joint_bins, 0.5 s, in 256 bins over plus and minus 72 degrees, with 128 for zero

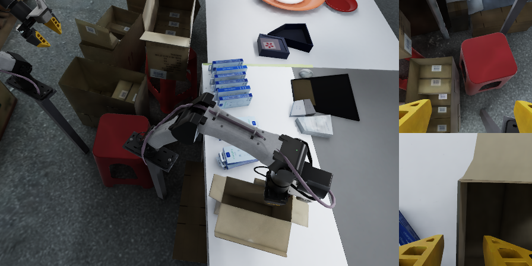R joints -88 123 120 -76 -3 -12, 25 -766 163, 7 -19 -98, -97 -25 -2, 32. L joints -12 52 60 -79 36 59, 137 184 234, 14 -62 -77, -97 -23 0, 69. Camera -275 -604 865, 46 17 -87, 47 -88 7

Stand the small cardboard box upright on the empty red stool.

128 128 128 128 128 128 87 128 128 128 128 128 128 187
